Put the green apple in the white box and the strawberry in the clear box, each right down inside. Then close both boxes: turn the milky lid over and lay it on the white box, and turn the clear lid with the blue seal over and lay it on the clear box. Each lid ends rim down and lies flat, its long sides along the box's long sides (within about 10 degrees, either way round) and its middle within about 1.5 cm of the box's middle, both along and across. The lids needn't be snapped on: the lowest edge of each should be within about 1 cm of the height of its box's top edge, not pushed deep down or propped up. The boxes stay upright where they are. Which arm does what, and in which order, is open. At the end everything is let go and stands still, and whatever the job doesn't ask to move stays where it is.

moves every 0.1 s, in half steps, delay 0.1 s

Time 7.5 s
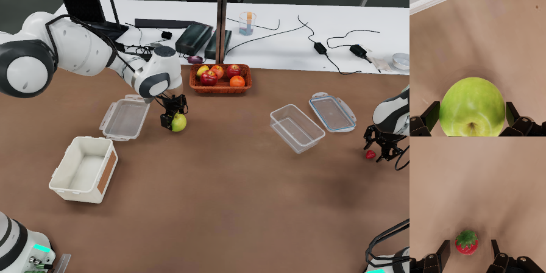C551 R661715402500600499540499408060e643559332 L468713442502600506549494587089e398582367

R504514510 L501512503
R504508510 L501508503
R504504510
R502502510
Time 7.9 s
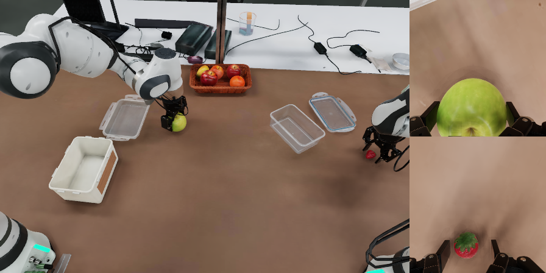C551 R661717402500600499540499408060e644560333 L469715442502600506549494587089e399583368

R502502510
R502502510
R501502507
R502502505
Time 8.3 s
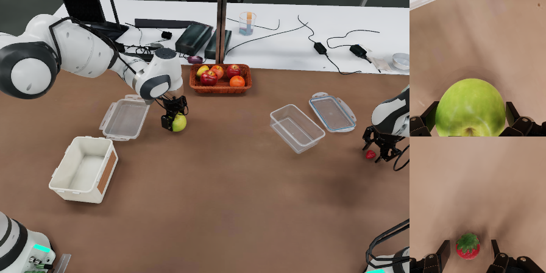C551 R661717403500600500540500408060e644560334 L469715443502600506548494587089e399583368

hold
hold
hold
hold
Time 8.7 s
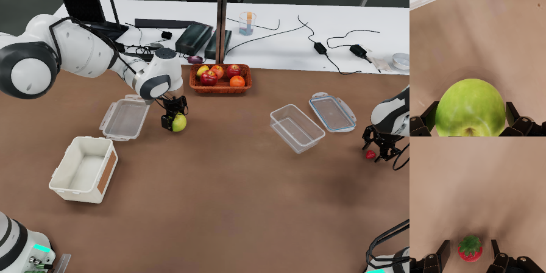C551 R662717404500600500540500408060e644560334 L469715443502600506548494587089e399583368

R499498497
R499498497
R499498497
R499498497
hold
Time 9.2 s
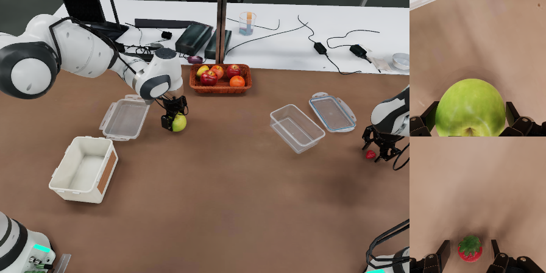C551 R662717404500600499540500408060e644561335 L469715443502600506548494587089e399583368

hold
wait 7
R501498498500500500460 L500500500499500502460
R501498498500500500460 L500500500499500502460
R501498498500500500460 L500498500499500502460
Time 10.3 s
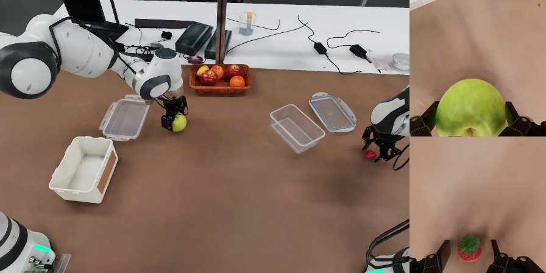C551 R662717404500600499540499408052e644561335 L469715443502600507548493587084e399583368

R501498498500500500460 L497502497497500501460
R501498498500500500470 L497502497497500501460
R501498498500500500472 L497502497497500501460
R501498498500500500472 L497502497
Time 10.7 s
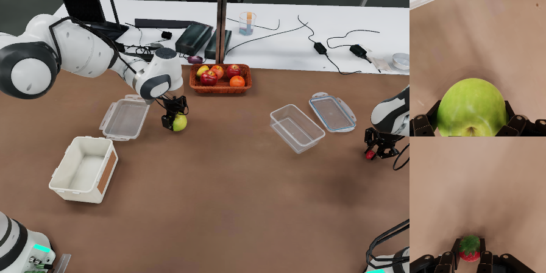C551 R662717404500600499540499408029e644560335 L469714443502600507548493587081e399583367

R501498498500500500472 L497502497
hold
hold
hold
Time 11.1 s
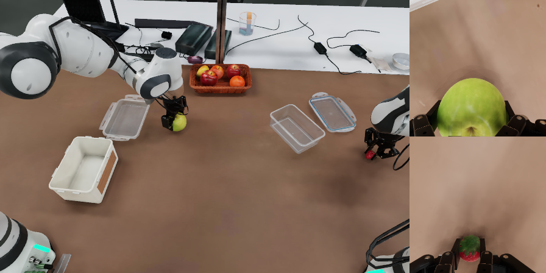C551 R662717404500600499540499408029e644560334 L469714443501600506548494587081e399583367

hold
R498488499 L501486498
R498480499 L499472497
R488456503 L490432487498496499490
R477436508 L483394480
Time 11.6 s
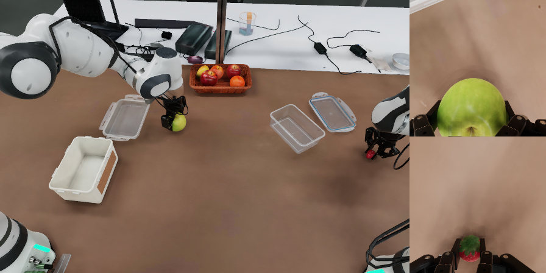C551 R661716404500600499540499408029e643560333 L468714443500600506548495587081e399583367

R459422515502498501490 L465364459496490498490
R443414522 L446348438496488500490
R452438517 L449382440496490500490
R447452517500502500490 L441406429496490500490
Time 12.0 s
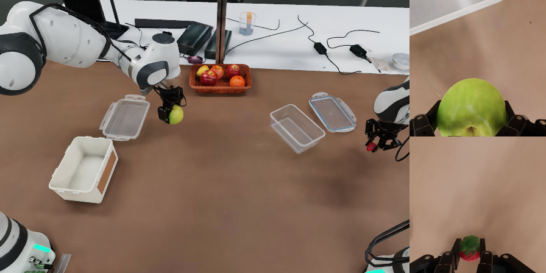C551 R657705406499600499543500410029e641556326 L465700441499600504545497589081e396576362

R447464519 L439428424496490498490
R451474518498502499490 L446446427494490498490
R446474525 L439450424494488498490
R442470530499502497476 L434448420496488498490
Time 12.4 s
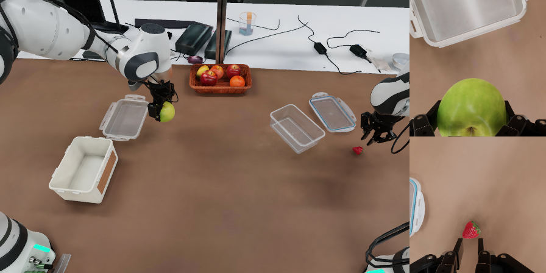C551 R650699408498600499544500410021e638553322 L458691434497600502542499591081e390566355

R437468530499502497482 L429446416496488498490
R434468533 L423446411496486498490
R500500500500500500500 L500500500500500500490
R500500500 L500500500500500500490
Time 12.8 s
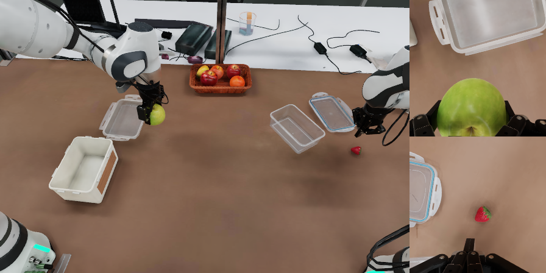C551 R641694411498600498546499411001e636553321 L450687426496600500538502593081e386561349

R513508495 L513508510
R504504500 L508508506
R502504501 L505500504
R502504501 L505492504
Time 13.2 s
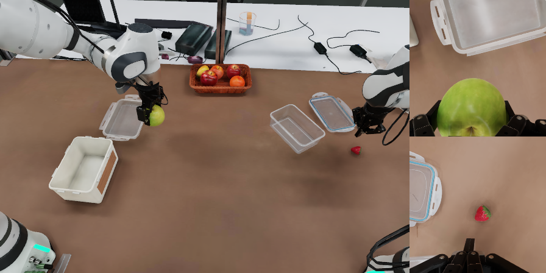C551 R641694411498600498545499411001e636553320 L450688426496600499537503593081e386561349

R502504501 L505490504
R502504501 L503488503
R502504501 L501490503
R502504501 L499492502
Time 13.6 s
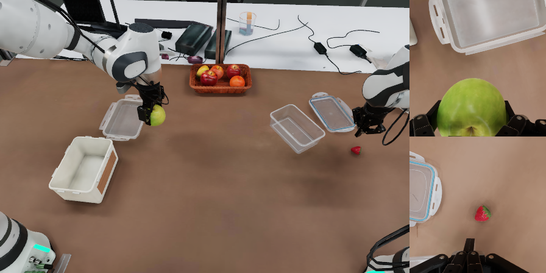C551 R641694411498600498545499411001e636553320 L451688427496600499538502593081e386561349

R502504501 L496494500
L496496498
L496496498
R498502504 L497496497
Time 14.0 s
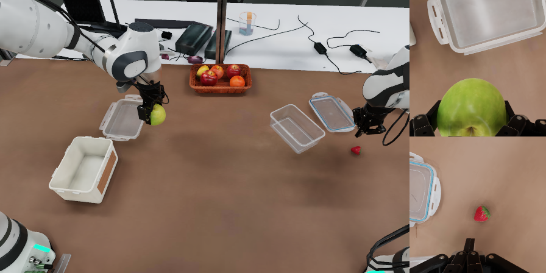C551 R642694410498600498545499411001e636553320 L451688427496600499538502592081e386561349

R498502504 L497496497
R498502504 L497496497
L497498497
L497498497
